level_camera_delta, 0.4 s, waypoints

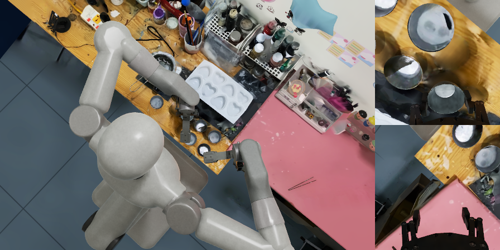R 198 1347 122, 0 100 0, -15 0 99, 70. L -4 1442 323, 0 100 0, -100 0 2, 59. Camera 1487, 0 98 19, 100 0 0

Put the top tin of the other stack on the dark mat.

R500500500500500500501 L500509502501500501512
